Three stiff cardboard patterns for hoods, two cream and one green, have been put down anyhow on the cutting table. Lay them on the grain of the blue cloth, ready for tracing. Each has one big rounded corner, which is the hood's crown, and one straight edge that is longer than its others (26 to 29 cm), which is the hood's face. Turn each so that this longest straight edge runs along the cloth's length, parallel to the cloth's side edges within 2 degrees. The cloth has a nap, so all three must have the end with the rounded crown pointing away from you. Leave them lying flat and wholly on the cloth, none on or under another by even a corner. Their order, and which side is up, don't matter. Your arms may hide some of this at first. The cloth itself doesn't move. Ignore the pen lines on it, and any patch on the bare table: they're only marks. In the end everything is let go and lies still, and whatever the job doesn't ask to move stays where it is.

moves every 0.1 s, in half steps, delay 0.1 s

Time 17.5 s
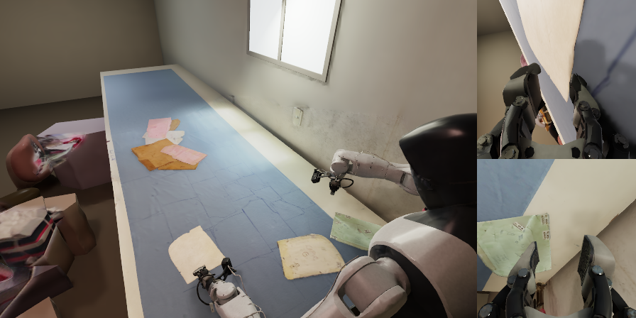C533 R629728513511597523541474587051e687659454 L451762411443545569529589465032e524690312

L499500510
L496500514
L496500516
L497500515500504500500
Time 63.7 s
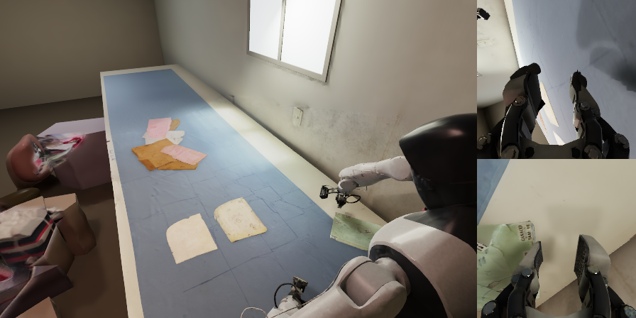C533 R646758516509597524536474590040e668642451 L563754395542546578479589459033e515662301

R513516499 L523486461502510499500
R511514498 L519488470502508499500
R509512499 L516488479502508499500
R507508500 L510490489
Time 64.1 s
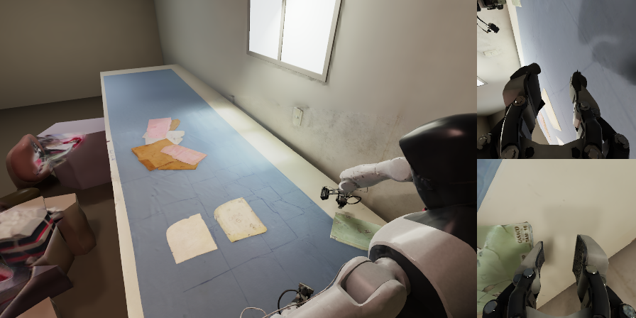C533 R647760516509597524535474590036e669644451 L567753387547546575476589460033e514658301

R507506500 L508488493
R507506500 L509488492503504498500
R506508499 L509488492
R506508499 L508490493503504501500
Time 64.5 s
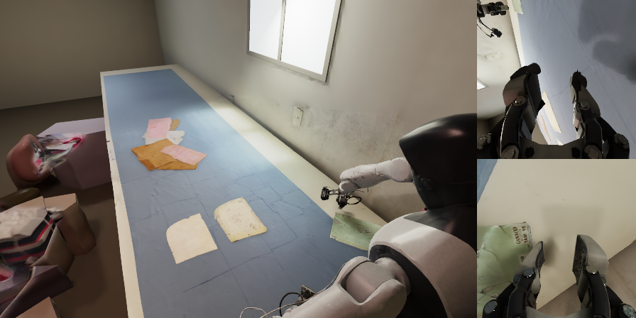C533 R648761516509597524535474590036e669644451 L568752384549546574475589461033e514656301

R504508500 L509490495
R505506501 L509488495503504498500
R506506499 L507488496
R506506499 L503492501
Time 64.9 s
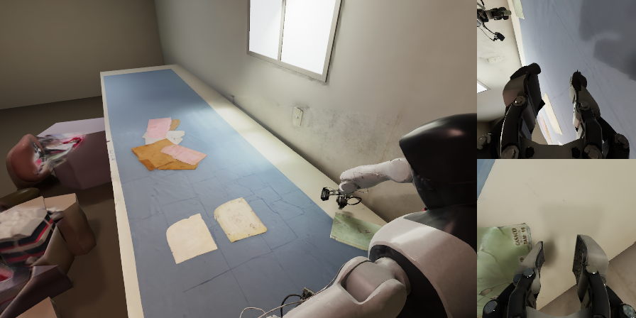C533 R648761517509597524535474590036e669645451 L570752381551546573474589462033e514655301

R506504499 L502492503
R504504500 L501492506
R504504500 L501492506
R503504498 L501490509
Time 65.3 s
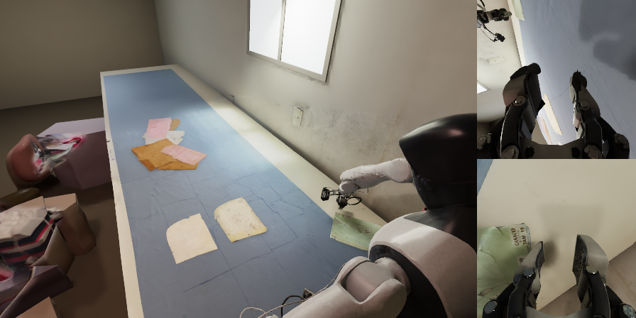C533 R649762517509597524535474590036e669645451 L570752381551546573474589462033e514655301

R503502498 L501490509
L501492506
L500494504
L499498503
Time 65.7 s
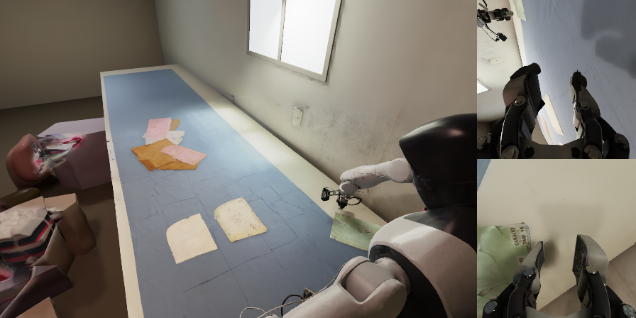C533 R649762517509597524535474590036e669645451 L570751381551545573475589462033e514654301

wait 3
R500502500
R500504500
R500506500
R499504503
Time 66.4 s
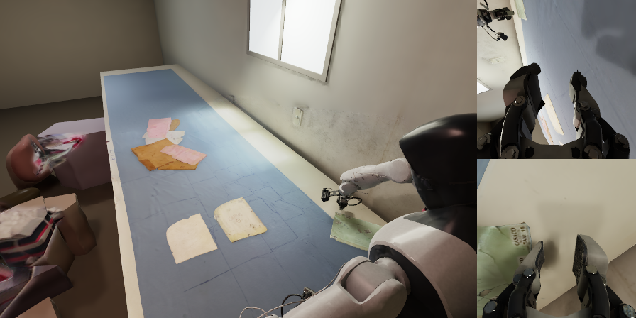C533 R649763516509597524535474590036e669646451 L570751382551545573474589463033e514654301

R499504503
R498504501
R498504501
R497504502
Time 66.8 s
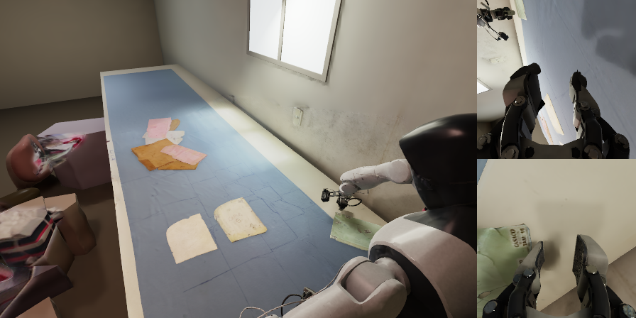C533 R649763516509597524535474590036e669646451 L570751382551545573475589463033e514654301

R497504502
R497504502
R497502502
R496502500
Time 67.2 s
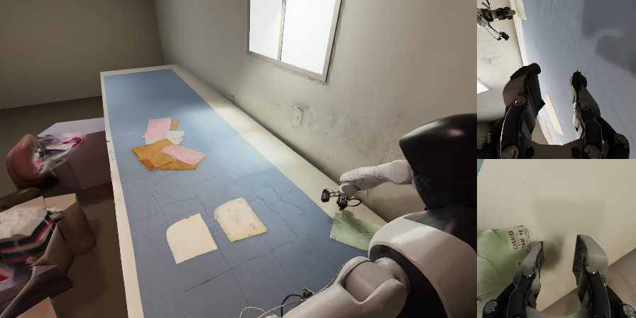C533 R650764516510597524535474590036e669647451 L570751382551545573475589463033e514654301

R496500500
R496500500
R496500500
R496500500
hold
hold
R498502501
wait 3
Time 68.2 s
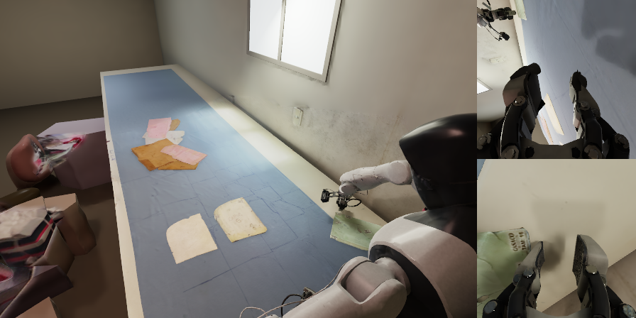C533 R649765517509597524535474590036e669648451 L570751382551545573475589463033e514654301

hold
hold
R500502500
hold
hold
hold
hold
R500502500
R500504500
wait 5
R500502500
hold
hold
hold
hold
R500504500
R500504500
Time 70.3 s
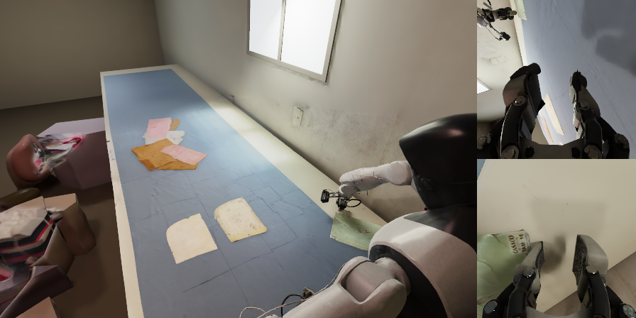C533 R649765517509597524535474590036e669649451 L570751382551545573475589463033e514654301

R501504497
R501504497
R501504497
R502504496
R502504496
R502504496
R502504496
R502504496
R502504496
R502504496
R502504496
R502504496
R502504496
R499502491
R496500486
R493500481499498498500
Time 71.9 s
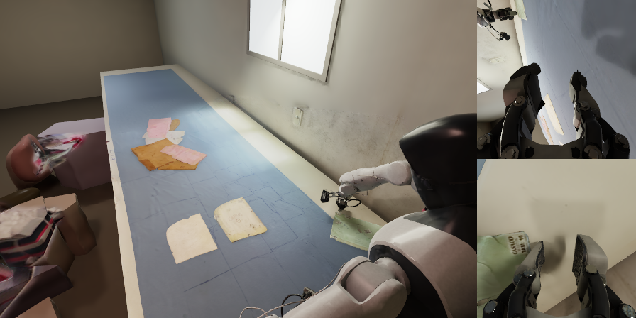C533 R649765517509596525535474590035e668648451 L570751382551545573475589463033e514654301

R493500481
R491500480500494500500
R488500479500492500500
R488500479498492501500
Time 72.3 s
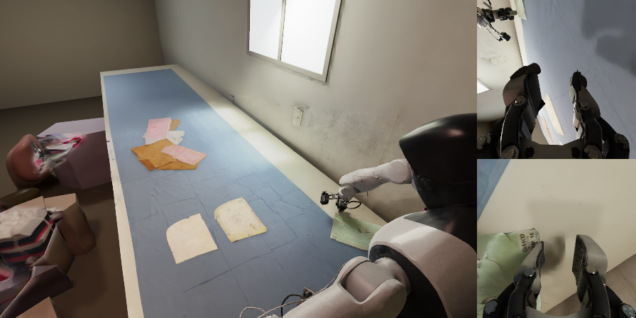C533 R647765513509596525533473591035e668646451 L570751382551545573475589463033e514654301

R485502479498492501500
R486502476497492499500
R485502474497492499500
R484502472498492501500
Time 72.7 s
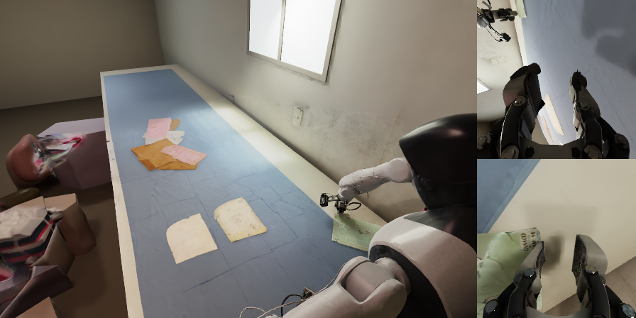C533 R645765510508596526528473592034e667644450 L570751382551545573475589463033e514654301

R484502472498490501500
R490504478497494499500
R493504481497496499500
R492504479497494499500
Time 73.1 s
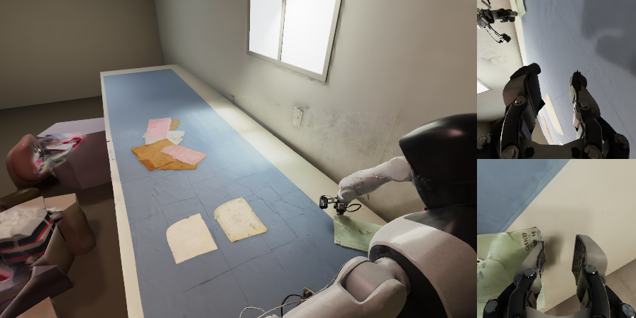C533 R643765507506596527523473593034e666641450 L570751382551545573475589463033e514654301

R491504477497494499500
R491504477498494501500
R490506476498494501500
R490506476496494500500
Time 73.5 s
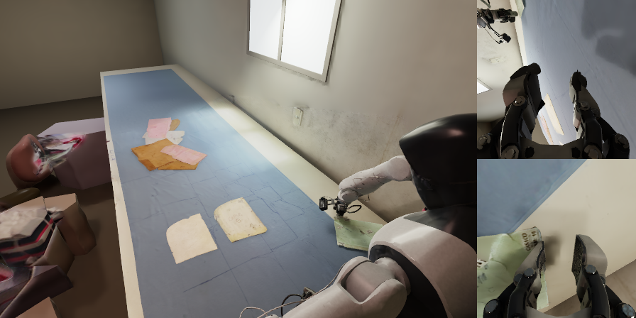C533 R642765505506596527520472594034e665640449 L570751382551545573475589463033e514654301

R492506479
R495506484
R496506486
R496506486
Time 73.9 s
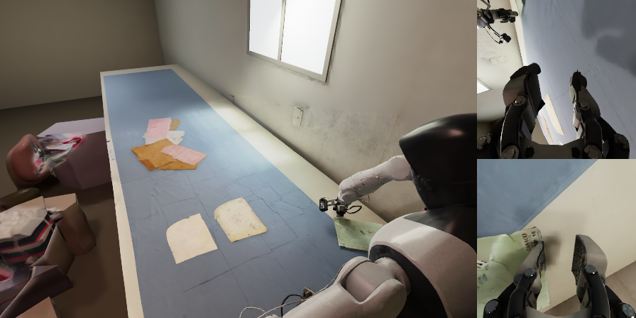C533 R641765504505596527518472594034e665640449 L570751382551545573475589463033e514654301

R496506486
R496506486
R496506486
R496506486
R496506486
R496506486
R496506486
R497506488
R497506488
R497506488
R499502494
R500498500
R509478499498504501500
R516460495500508500500
R540458493502520499500
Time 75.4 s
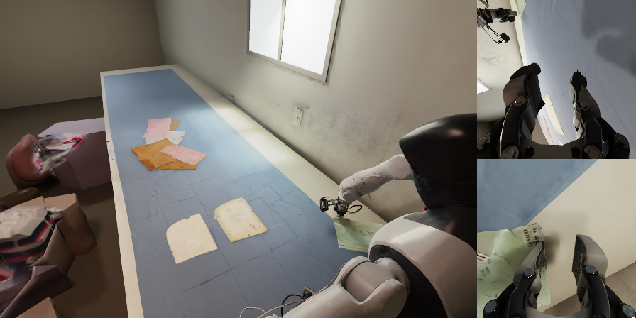C533 R642763503505597525519474595035e666638449 L570751382551545573475589463033e514654301

R557468487502532499500
R547482489500524500500
R548488488500524500500
R562490482500532500500
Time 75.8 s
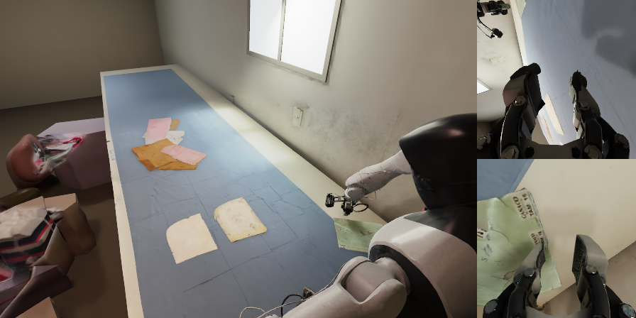C533 R650758500509597524536474590035e671631449 L570751382551545573475589463033e514654301

R550492487500524500500
R549494485500524500500
R561496481500532500500
R550498487500524500500
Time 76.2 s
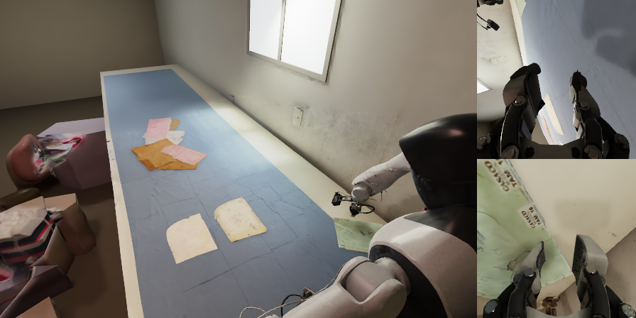C533 R661757496514597522553474581035e676628449 L570751382551545573475589463033e514654301

R549496485500524500500
R561496481500532500500
R549496485500524500500
R546496484502524499500
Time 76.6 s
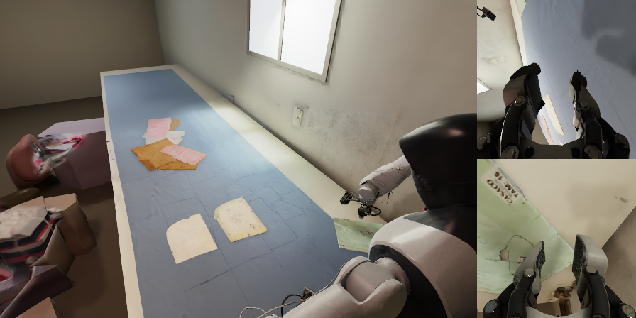C533 R672757493518597518567474569035e683627449 L570751382551545573475589463033e514654301

R558496480502532499500
R549498485500524500500
R546498484500524500500
R558496480500534500500
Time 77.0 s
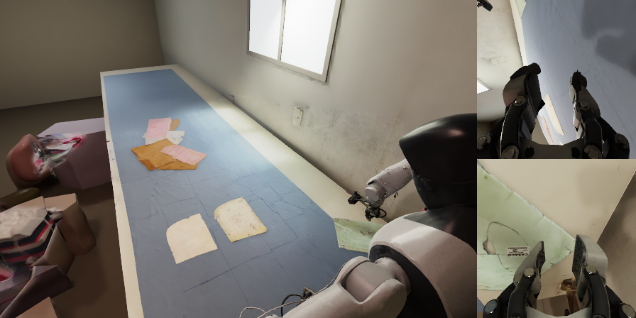C533 R681757489521597515579474556035e689626449 L570751382551545573475589463033e514654301

R548498483500524500500
R546498484501524502500
R555500479501532502500
R548500483500524500500
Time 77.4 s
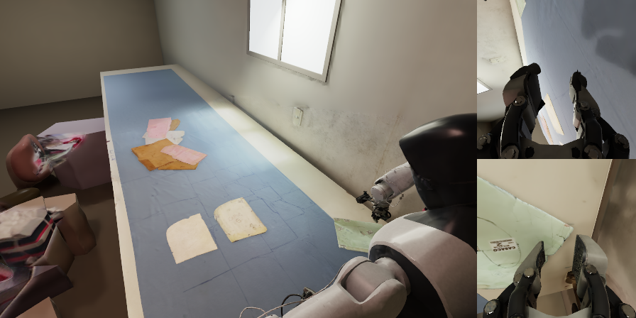C533 R691757485523597511588474539035e695625449 L570751382551545573475589463033e514654301

R536506486500518500500
R532510488500520500500
R536512486499518498500
R529510490500514500500
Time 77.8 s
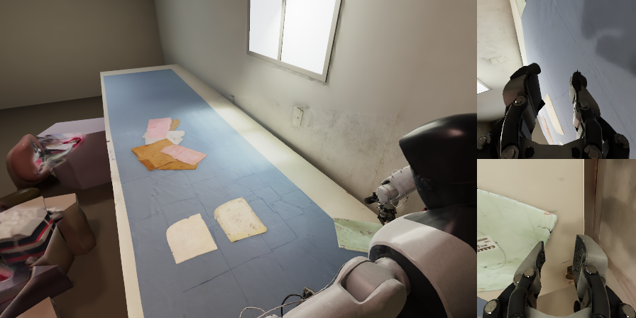C533 R699759481525597506593474525035e701626448 L570751382551545573475589463033e514654301

R522508494500512500500
R519506496502510499500
R515506498502508499500
R514508496500508500500
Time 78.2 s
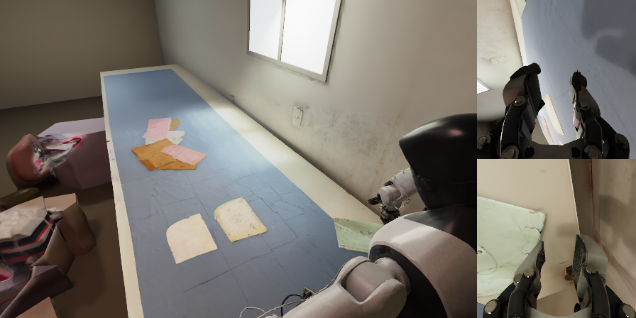C533 R702760480525597505595474519035e703627448 L570751382551545573475589463033e514654301

R514508496500508500500
R514506496500506500500
R514506496500506500500
R509504499
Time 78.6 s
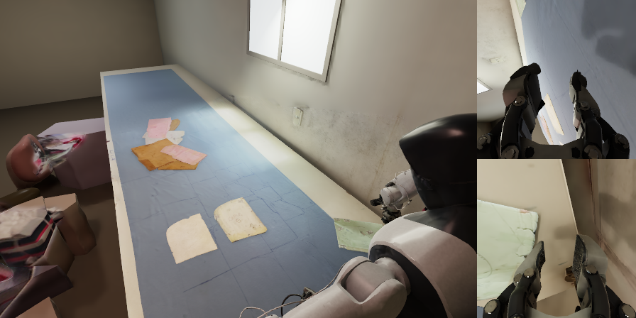C533 R704762479525597504596475515035e705628448 L570751382551545573475589463033e514654301

R505500501
R504498502
R504498502
R504498502
R504498502
hold
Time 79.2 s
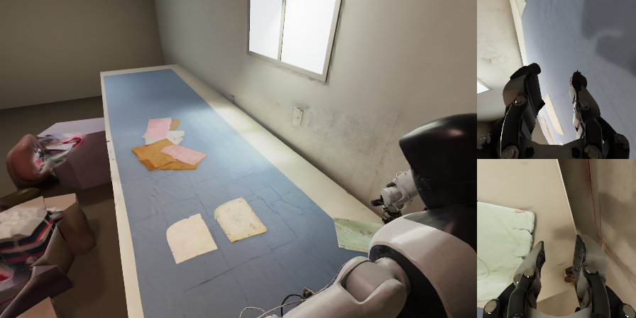C533 R705763479525597504596475514035e705629448 L570751382551545573475589463033e514654301

hold
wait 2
R500506500
R500512500
R499512498
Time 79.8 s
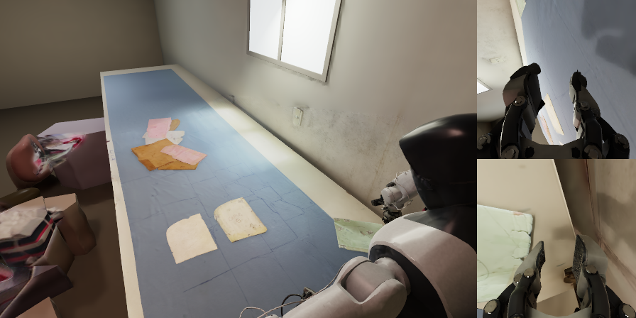C533 R706763479525597504596474513035e705629449 L570751382551545573475589463033e514654301

R497510499
R497508499
R497508499
R497506499
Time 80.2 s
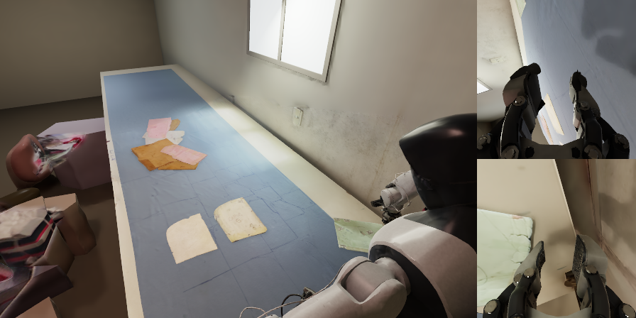C533 R706764479526597504596474513035e705630449 L570751382551545573475589463033e514654301

R497506499
R497506499
R499506498
R497504499
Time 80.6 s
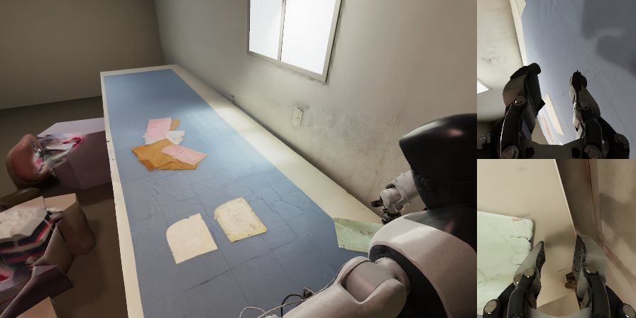C533 R706765479526597504596474513035e705631449 L570751382551545573475589463033e514654301

R497502499
R496502498
R496502498
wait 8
R492500498
R486500499
R481500500
R481500500499498498500
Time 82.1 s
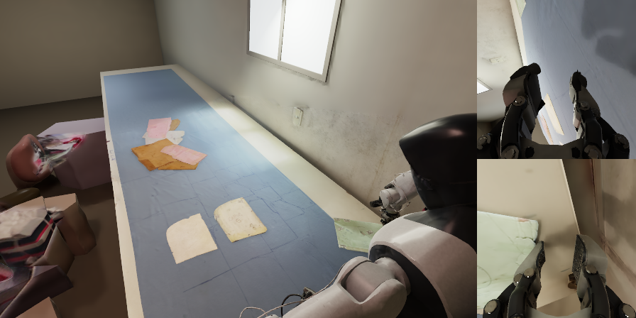C533 R704765480525597504596474513035e704631450 L570751382551545573475589463033e514654301

R478500499500496500500
R471500498499494503500
R469500499499492503500
R467502499498492501500
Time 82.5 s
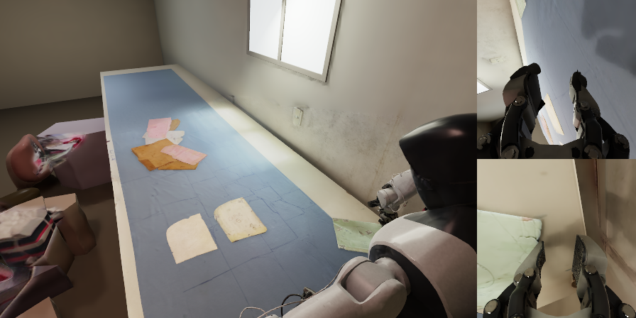C533 R701765480526596505595473515034e702631450 L570751382551545573475589463033e514654301

R468502500498494501500
R467502503499494503500
R473502502500494504500
R472502503500494504500
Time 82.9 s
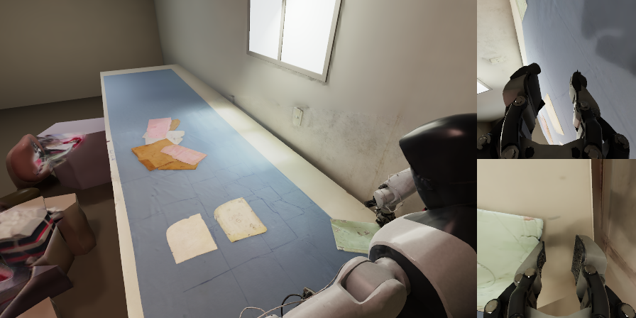C533 R698765480527596505594472518033e699632451 L570751382551545573475589463033e514654301

R469502502499494503500
R467502503499494503500
R469502502500496504500
R469502502500496504500
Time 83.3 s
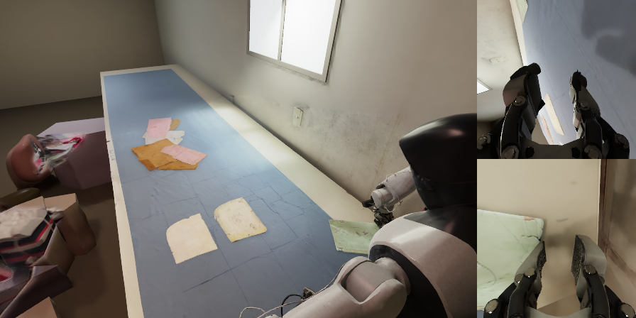C533 R696765481528596506594472520032e698632451 L570751382551545573475589463033e514654301

R467502503499494505500
R472504503499494505500
R475504501500496504500
R477504500
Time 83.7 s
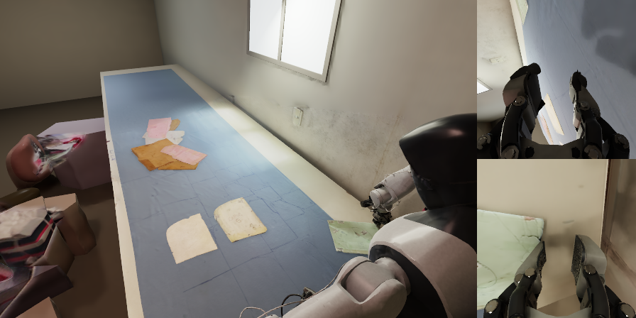C533 R694765481528596506593472522032e696632451 L570751382551545573475589463033e514654301

R478502502500498504500
R478502502501498506500
R478504499501496506500
R479502501501496506500
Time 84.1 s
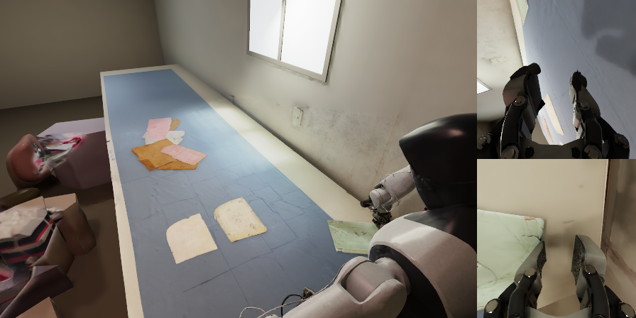C533 R694765481528596506593471522032e696632451 L570751382551545573475589463033e514654301

R479502501499498505500
R479502501499498505500
R479502501
R479504501
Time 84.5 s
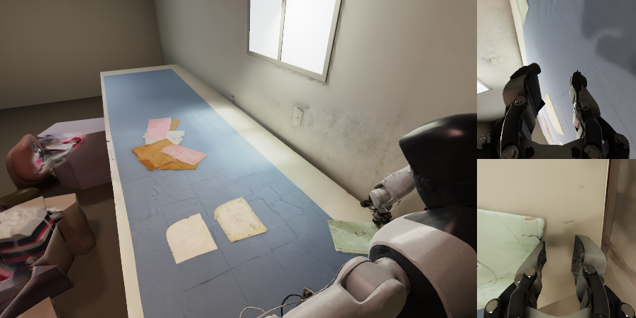C533 R694765481528596506593472522032e696632451 L570751382551545573475589463033e514654301

R479504501
R479502501
R479502501500496504500
R481502500500494504500
R484502500500494504500
R476502498500494504500
R467502496500492504500
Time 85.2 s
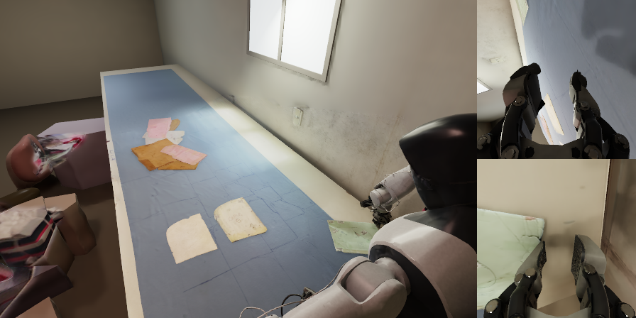C533 R694765482528596506593472523032e696632451 L570751382551545573475589463033e514654301

R461502493499492505500
R458502492499492505500
R459504489499492505500
R461504488499494505500
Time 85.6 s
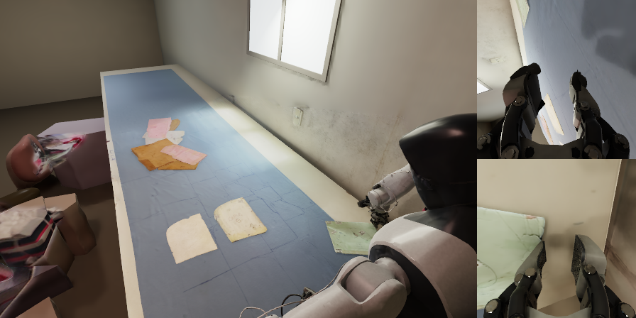C533 R690765482527596508592472526032e694632451 L570751382551545573475589463033e514654301

R461504488498494504500
R458504488498492504500
R460506487496492505500
R500500500500500500500
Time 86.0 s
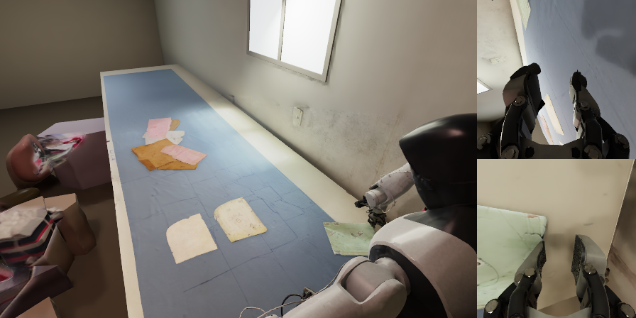C533 R686764482527596509592472528033e692632451 L570751382551545573475589463033e514654301

R500500500
R511500498
R509500499
R509500499
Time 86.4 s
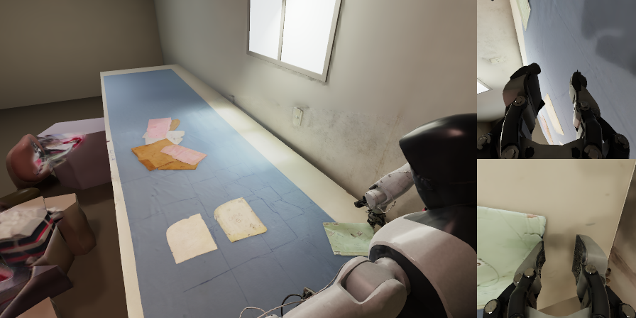C533 R686764482526596509592472528035e692632451 L570751382551545573475589463033e514654301

R506500499
hold
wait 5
R501500497498504501500
R503502494498510504500
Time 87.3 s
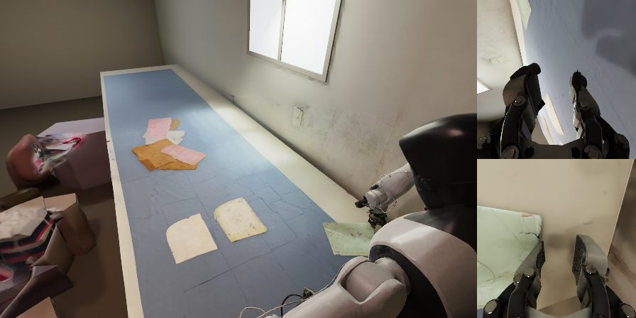C533 R687764481527596509592472528035e693632451 L570751382551545573475589463033e514654301

R503502489499520505500
R502500487499526505500
R500498493499516503500
R499500494499514503500
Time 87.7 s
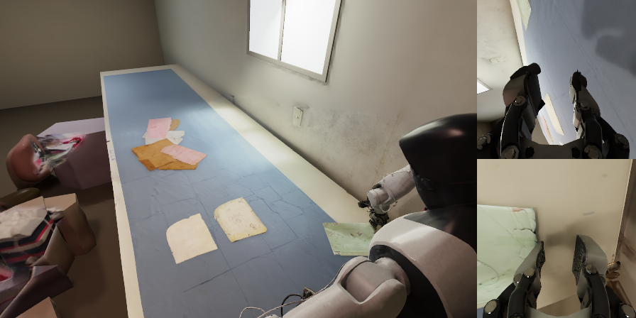C533 R688765478525597503596475515035e697632451 L570751382551545573475589463033e514654301

R499500491500518504500
R502500492500518504500
R501500490500516504500
R499500491500516504500
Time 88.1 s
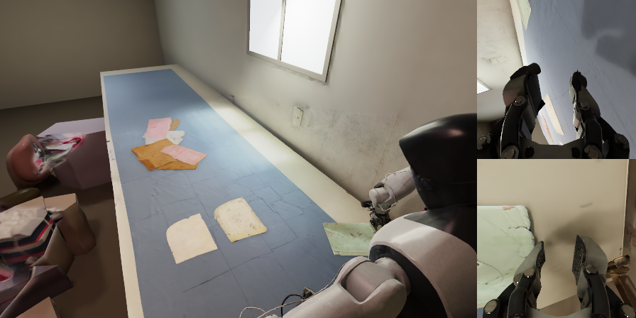C533 R689765477523597501597477505035e700632451 L570751382551545573475589463033e514654301

R499500494499510503500
hold
hold
hold
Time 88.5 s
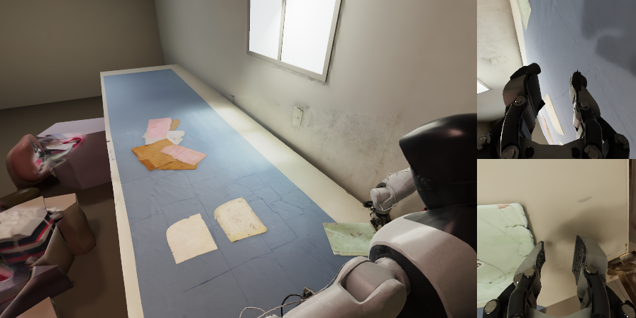C533 R689765476521598499598479499035e702633451 L570751382551545573475589463033e514654301

hold
hold
R498502501
R500504500
R501506502
R500506500
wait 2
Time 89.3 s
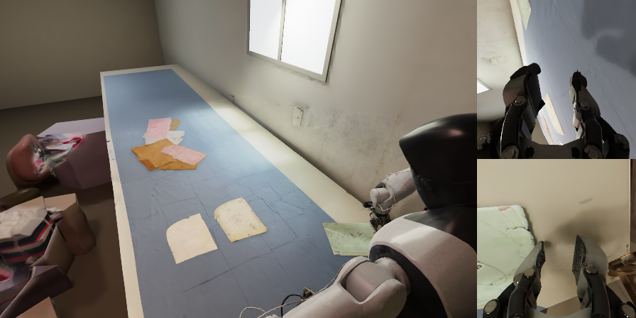C533 R688766476521598499598479499035e701633451 L570751382551545573475589463033e514654301

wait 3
R499504498
R499504498
R500504500
R501504497
R501504497
R501504497
R501504497
R501504497
R501504497
R501504497
R501504497
R501504497
R501504497
R501504497
R495502499
R487500498
R481500500500496500500
R480500502
R481500504500494500500
R477500504498494501500
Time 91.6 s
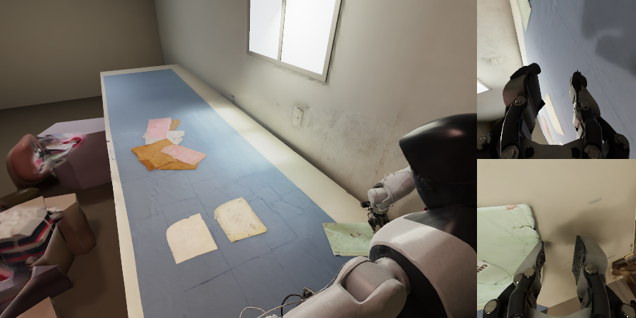C533 R686765476522598500598478501035e699634451 L570751382551545573475589463033e514654301

R474502504498494501500
R472502503501494502500
R472502503501494502500
R467502503500492504500
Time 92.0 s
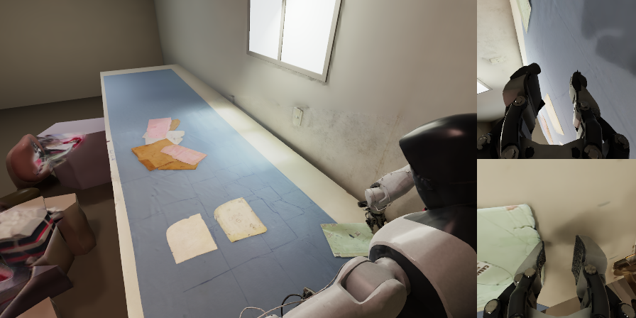C533 R683765477523597500597477503033e696634452 L570751382551545573475589463033e514654301

R466502501500492504500
R468502500499492503500
R469502499499494503500
R468502498499494503500
